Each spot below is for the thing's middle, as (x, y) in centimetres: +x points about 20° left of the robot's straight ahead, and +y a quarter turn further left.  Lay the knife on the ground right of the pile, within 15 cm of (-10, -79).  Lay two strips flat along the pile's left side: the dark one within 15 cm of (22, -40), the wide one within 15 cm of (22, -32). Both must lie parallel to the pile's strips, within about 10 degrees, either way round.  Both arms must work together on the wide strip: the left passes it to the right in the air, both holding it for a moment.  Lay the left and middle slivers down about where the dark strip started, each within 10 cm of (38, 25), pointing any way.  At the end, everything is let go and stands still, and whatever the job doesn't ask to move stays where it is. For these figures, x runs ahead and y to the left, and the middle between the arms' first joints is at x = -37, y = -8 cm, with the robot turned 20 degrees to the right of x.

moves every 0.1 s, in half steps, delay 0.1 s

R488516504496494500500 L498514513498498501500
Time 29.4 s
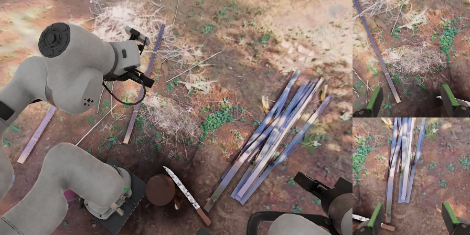C567 R595646257528588538584497445091e500603141 L468648346529588539582498443091e395601216

R480532509491490500500 L495528528496498502500
R458564518483480502495 L489556556493494504500
R443588524478470501495 L482578580491492505500
R426614531470462503491 L477604605488490507492
R417630536465456503500 L473620622487488509492
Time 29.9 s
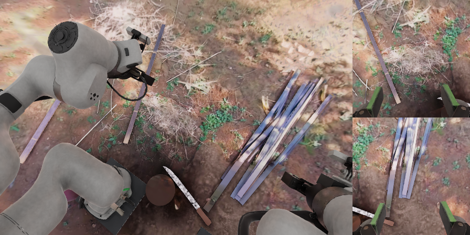C567 R587658259522592533590494456085e504601141 L466657354527589536584496446088e400594224

R414640539464452501492 L472630633485488510491
R415642544464450501500 L473630640484488513500
R415646541462450502493 L471626645483488514494
R416646538461450503500 L475626648483486514500
R418650529461448503492 L479626650483488511494
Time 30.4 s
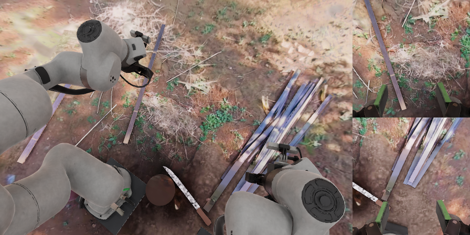C567 R569684265512598516598490486073e515591149 L460680375519594528589496454075e414580252

R418652521459448504500 L485628649484488509500
R419656505457446505492 L486630651484488509493
R422656494457446505495 L486630651485488510500
R426656476456446503492 L484630652486488512494
R431656465456446503495 L484630652486488512500
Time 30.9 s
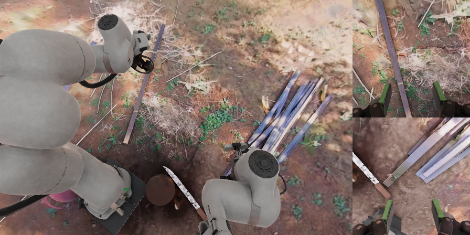C567 R553712264508599494598493520063e527579174 L455704397512597519593495463068e432580287

R435652447457446505492 L484632652488490511494
R438650436458446507495 L481634649487492509500
R444642426460448506493 L481636642486492508494
R446636418463450507500 L484640638485492506500
R453620425469460505500 L489644627484490504494
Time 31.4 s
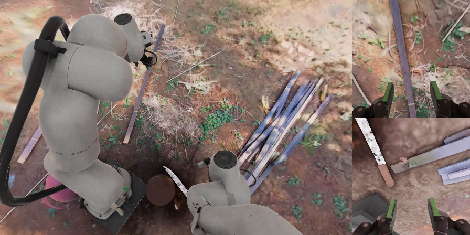C567 R542738249512595471585505552051e534577204 L450728420504599512595500470058e446597316

R459606436478470505500 L491650618482488505500
R463594449486484503500 L498642592484486504493
R469588460494494501500 L505632572484484504500
R475578470 L510602549489488501500
R480572476 L513576536495492498500
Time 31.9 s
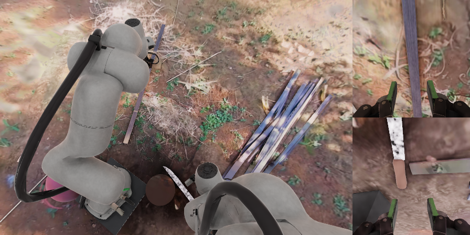C567 R535755237514592464577512562051e537584227 L448754433498600502597502476051e451620334

R489550488 L513550525498494496500
R496532500 L512534518497494495500
R500518509 L510516515499494494500
R503510514 L509506513499494494500
R505506513 L510498510500496496500
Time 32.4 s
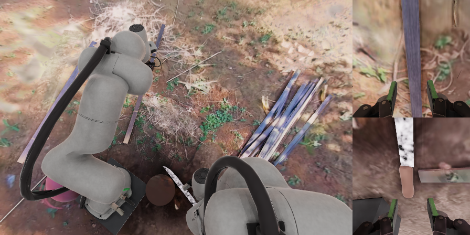C567 R533761234514592462578514561051e537590237 L448762435498600501597503477051e451629338

R504504512 L511496508500496496500
R503504510 L511494508500496496500
R501504511 L510496506500496496500
R501504511 L510496506500496496500
R503504510 L509496504500496496500
R503504510 L509496504498496496500
R503504510 L509496504500496496500
R503504510 L509496504498496496500
R501504511 L509496504498496496500
R502504508 L509496504498496496500
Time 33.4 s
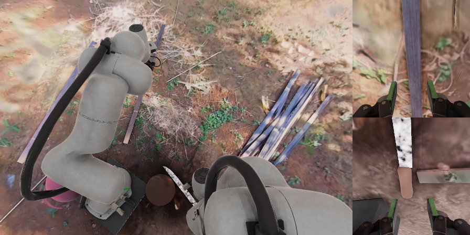C567 R534761234514592463578513561051e537590237 L448762436498600501597502477051e451629338

R501502506 L509496504498496496500
R500502504 L509496504498496496500
R500502504 L509498504
L506498503
hold
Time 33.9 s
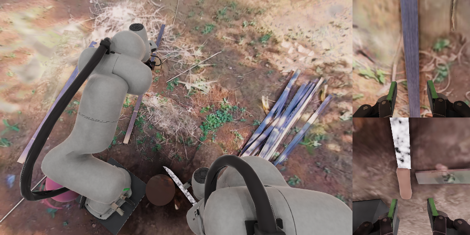C567 R534761235514592463578512561051e537590238 L449761436499600500598501478051e451629338

hold
hold
hold
hold
hold
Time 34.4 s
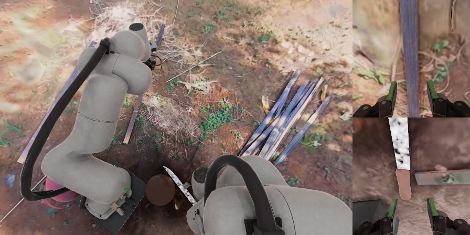C567 R534761235514592463578512561051e536591239 L449762436499600500598501478051e451630339

hold
R499510489499498498500 L500514500
R497520477500498496500 L500528500503498501500
R493534465499498494500 L500540500503498501493
R491542457498498492500 L499546503505500502493
R492544459496498493495 L499544507507500501500
R495542469497500495495 L499540510507500501500
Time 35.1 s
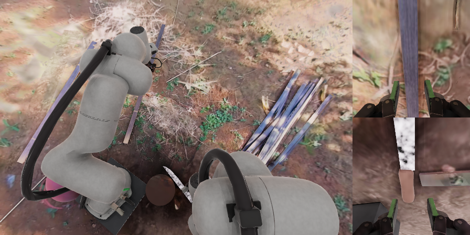C567 R533766230518591464578509562050e531595244 L449768435499600500598501479044e451633340

R498538483498500496495 L499530512
R500534491 L499520512
R502530495e491538534 L499514512
R503528496e494534531 L499510512
R502524499 L499506510
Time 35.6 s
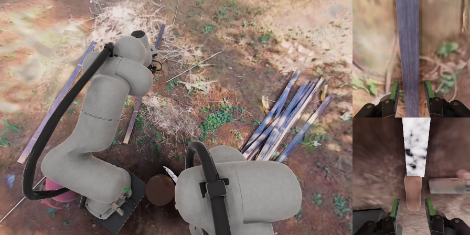C567 R533772227520591463577508563045e525602251 L449772435499600500598501479044e451636341

R500520500 L499504510
R498514501 L499502510
R498510501 L500502509
R498506501 L499502507
R498504501 L499502507
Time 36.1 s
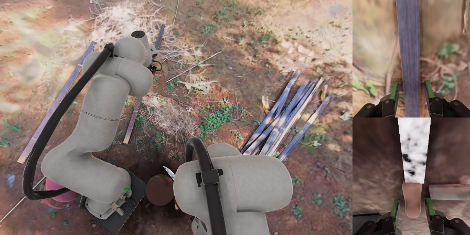C567 R533774227520591463578509562045e524606254 L449772435499600500598501479044e451636341

R496502502 L499502507
R496502502 L499502507
R497502504 L499502507
R497502504 L499502507
R497500504 L498502505
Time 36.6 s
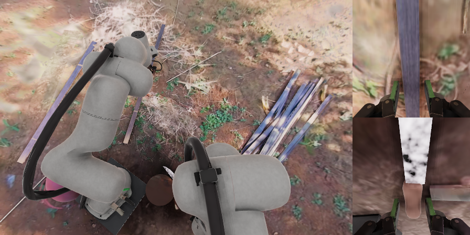C567 R533774227520591463578509562045e524606254 L449772436499600501598501479044e451636341

R497500504
R497500504
R497500504
R497500504
R497500504
R497500504
R497500504
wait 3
R499500503501500502460 L499500498
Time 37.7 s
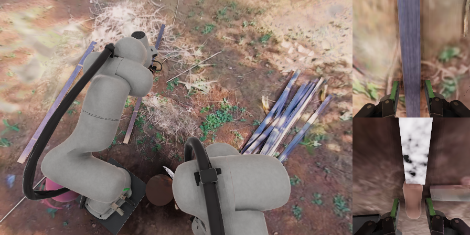C567 R533774227520591463578509562045e524606254 L449772437499600502598502479044e451637341

R499500503501500502460 L499502498
R500500500500500500460 L499504498
R503500494498500501468 L499504498
R502500492497500499472 L499504498
R502500492497500499472
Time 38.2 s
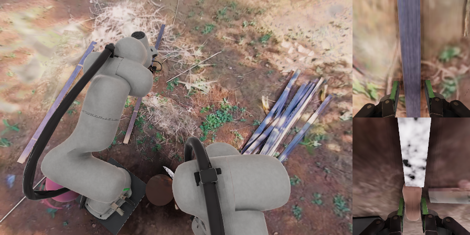C567 R532775228519591464578509563028e524606254 L449773436499600502598502479044e451637341

R502500492497500499472 L499502498500500500460
R502500492 L500502500500500500460
R502500492 L500500500500500500460
R502500492 L500500500500500500471
R502500492 L500500500500500500473
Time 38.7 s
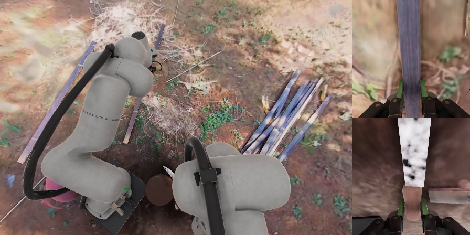C567 R532775228519591464578509563028e524606254 L449773436499600502598502479027e451637341

R502500492 L500500500500500500473
R502500492 L500500500500500500473
R502500492
R503500494
R503498494
R503498494
R504484498
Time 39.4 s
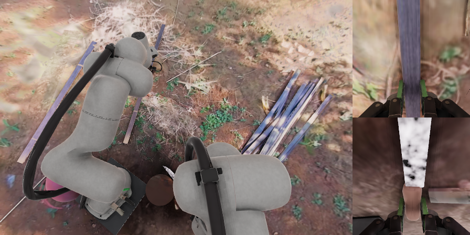C567 R532775228519591464578509562028e525606254 L449773436499600502598502479027e451637341

R504468500
R511446512498502501490 L500482500
R516426530 L500464500
R530396552503508505490 L505434504500502500490
R543370563501512506490e587368337 L507404508498504501490
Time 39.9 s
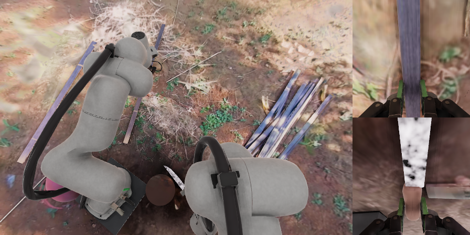C567 R534770230519590460579511561028e533600248 L449772437499600503598502479027e451635340

R572360570503518505490 L528372501498510501490
R597358570505522504490 L547352490495514503490
R624376561505526502490 L588370469495516503490
R635394552507530501490 L617396448493516504490
R643414541507532501490 L637434430494514506490
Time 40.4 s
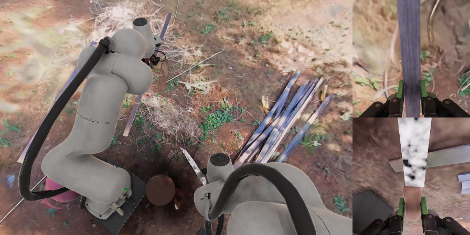C567 R551751244510590457587512547028e545585228 L462751440502600505596499473027e454626336

R649428536505534502490 L643460420494514506490
R655442521505536502490 L643472416495512507490
R656450511505536502490 L640476418497512506490
R656458495505536502490 L633474419497510506490
R655464484504536503490 L632472420498510505490
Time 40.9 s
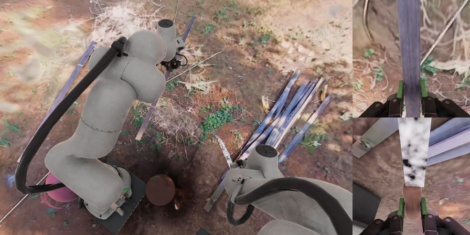C567 R581741247501590457596510525028e552582218 L493748427502600503593499464027e464621328

R652472470504536503490 L630470416498510505490
R649482460504534503490 L629470414498510505490
R647492448504534503490 L627472411500510504490
R644500443505532504490 L623472408500510504490
R644504438505532504490 L620474406500510504490
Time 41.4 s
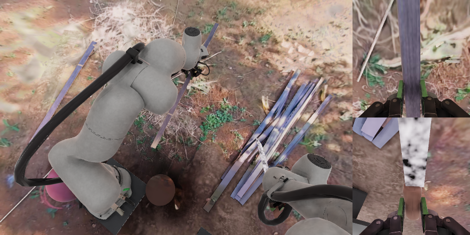C567 R610738236492591459600509502028e561584215 L522747412503600503590499457027e474620321

R645506435505532504490 L619474404500510504490
R646516437504532503490 L616474403500510504490
R647526439505534502490 L615476402501510506490
R641552445505536502490 L615476402501510506490
R633576448505540502490 L615476402501510506490
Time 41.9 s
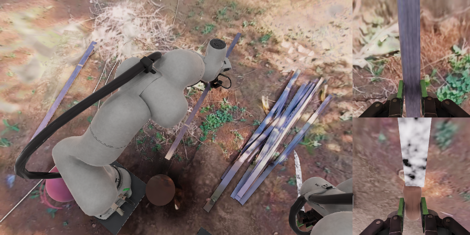C567 R636741220483591463597510479028e575592216 L548746393503600502586498450027e482619312

R612604462503540501490 L615476402501510506490
R593624475503540501490 L613478402501510506490
R567622493503532501490 L612482401501510506490
R549612507504528498490 L612488401501510506490
R536584517504518495490 L610510404502510508490
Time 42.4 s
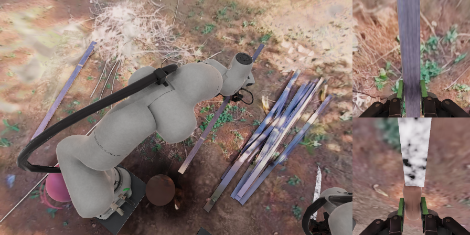C567 R648761211472591468589512456028e592607219 L572743370505600501582497443027e489621304

R530558522503512494490 L609532407504512507490
R528538523505508493490 L591572428504512507490
R526530522505506493490 L573602447504512507490
R525516521505504493490 L545612478504510507490
R523506517505504493490 L528606501505508504490
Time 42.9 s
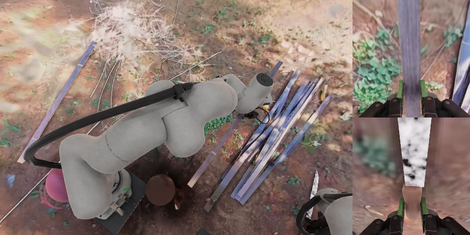C567 R650772212471591469588512453028e598616221 L587755352503600499577497436027e496630299

R522498515505504493490 L520582516506506503490
R520496516506504494490 L518558520507504501490
R520494516506504494490 L515540519505504502490
R520494516506504494490 L514532517
R519494515506504494490 L511518517
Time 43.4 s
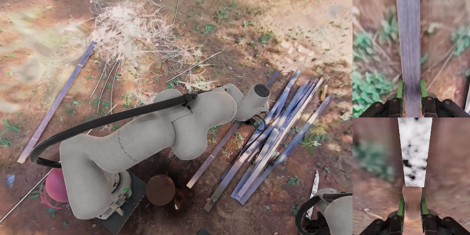C567 R650772212471591469588512453028e599617221 L589768352502600500576499435027e500641300

R517494516506504494490 L509510516
R517494516506504494490 L508502514
R518494517506504494490 L508498514
R518494517506504494490 L507496512
R518494517503504494490 L504496512
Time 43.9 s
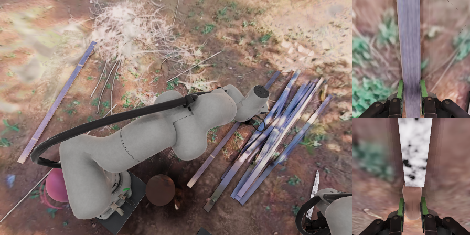C567 R650772212471591469587512453028e599617221 L589770353503600501576498435027e500644300

R517494516503504494490 L504498512
R517494516504502495490 L503498510
R517494516504502495490 L503498510
R517492516504502495490 L503498510
R517492516504502495490 L503498510
R517492516504502495490 L503498510
R517492516504502495490 L502498508
R517492516504502495490 L500500504
R516494512504502495490
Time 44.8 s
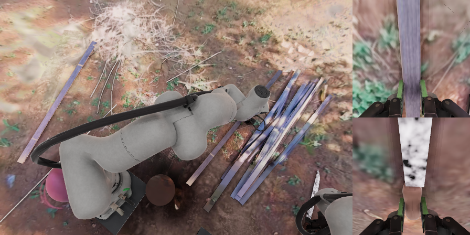C567 R651772213472591470587512452028e599618221 L590769354502600502575500434027e500644300

R509494509
R505496504
R502496504
R501496502
hold
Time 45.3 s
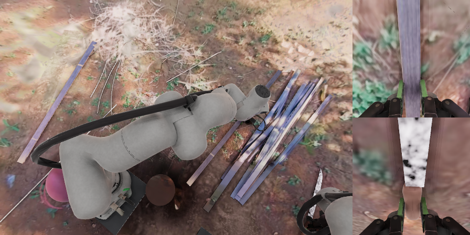C567 R652772214472592471587511452028e599618221 L590770354501600502575500434027e500645301

hold
hold
hold
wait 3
R497496499
R497496499
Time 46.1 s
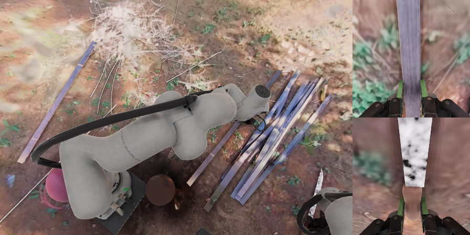C567 R653772214473592472587511452028e599617221 L590770354501600502575500434027e500645301

R497496499500500500518 L500498500500500500520
R497496499500500500518 L500498500500500500520
R497496499500500500518 L500498500500500500520
R496498497500500500512 L500498500500500500511
R495498496 L497500499
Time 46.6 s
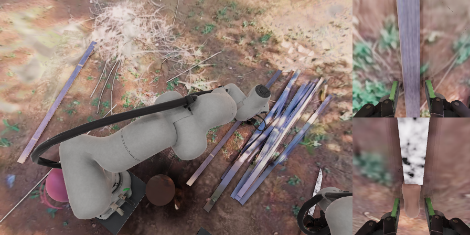C567 R653771215473592472587511452046e599617221 L590769354502600502575500434047e500645301

R494500497
R494500497
R494500497
R494500497
R494500497
R494500497
R495500496
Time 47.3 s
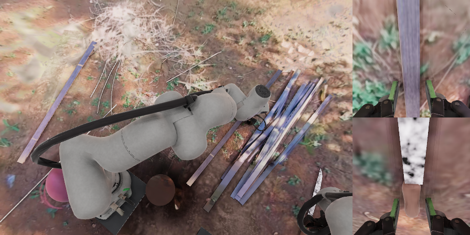C567 R653772215473592472587511452046e598617221 L590769354502600502575500434047e500645301

R496480497 L497482499
R499462498 L497462499
R498426501504496495500 L493424499500498500500
R493396504511492494500 L486392499
R476366518519488490506 L447370503501494502500
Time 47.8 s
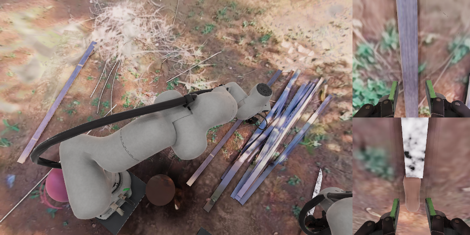C567 R653765215475593474588511453046e594611219 L592763355503600502576499435047e498639300

R458348532526484486506 L411360507499492503500
R431352553531482486506 L362382513500490504500
R408360574531482486500 L330406517500490504500
R392380590531484486505 L311440516499492503500
R387396598531484486500 L304464515
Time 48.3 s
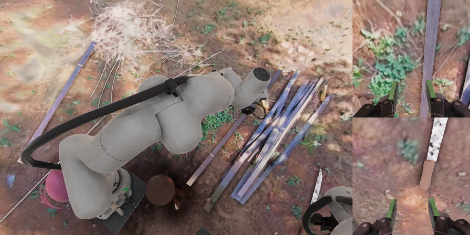C567 R644740226485598488593510464054e577591211 L573743361501600503580501440047e490619300

R384408601528484485506 L303480513500498500500
R386412600528482485500 L307484513502498499500
R389414601528482485505 L313484515503498496500
R390412600529484482500 L318480516503498496500
R394412598529484482505 L320480520503496496504
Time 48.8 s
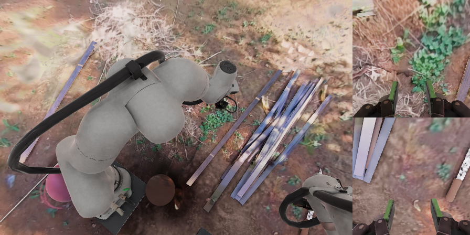C567 R623726246493600506597508476063e554579202 L539743366499600502582502443047e476603301

R396412597527484483500 L321478522503496496500
R404416591525484484505 L324478523503496496500
R414422585524486485500 L326478523504496495500
R434436567520488487500 L330478526504496495500
R451448552517490489500 L332480525504496495500
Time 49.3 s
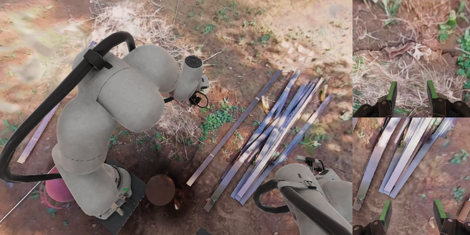C567 R604712264500598521599503486069e536576194 L505742372497600502584503447051e463594303

R474466532510494493500 L333480527504496495500
R490480519506496494500 L334480529504496495500
R501488511 L335480530504496495500
R506492511 L335480532504496495500
R506494511 L336482534504496495500
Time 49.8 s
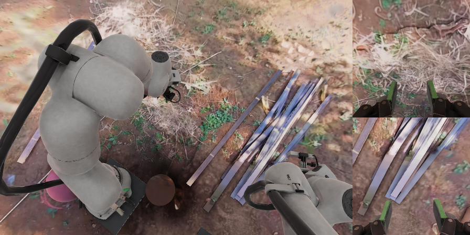C567 R600709267502597525599501488069e530576189 L472742377497600501586504450051e451590305

R507492512 L336482534506496494500
R507492512 L337484536506494494500
R507492512 L336484537506494494500
R507492512 L336484537505496497505
R507492512 L337484538505496497505
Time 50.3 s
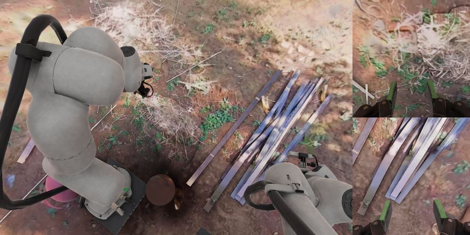C567 R600709267502597525599501488069e530576189 L440741383498600501588503453053e440589307

R506492511 L336486541506496499500
R505494509 L336486545506494499500
R505494509 L336488550506494499500
R504496507 L334492551504496498500
R504496507 L333498552502496499500
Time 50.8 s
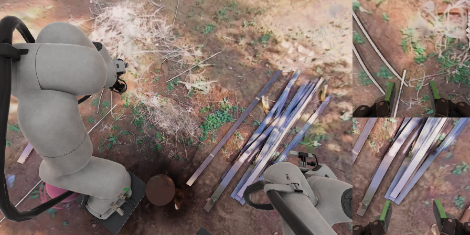C567 R601708267503597526599500489069e530576189 L409738387498600504590504457056e429589310

R506496506 L329502554500496500500
R506496506 L327504555500496500500
R506496506 L328506556500496500500
R506496506 L328508556500496500500
R506496506 L325508556502496499500
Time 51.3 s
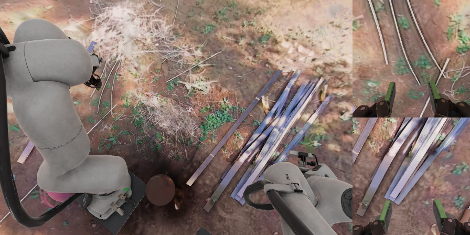C567 R601708267503597526599500489069e530576189 L377737393497600503592504461056e418594316

R505498504 L324510557502496499500
R504500503 L324510557502496499500
R501500502 L325516558
L326522560502498499500
L330540560502496499505
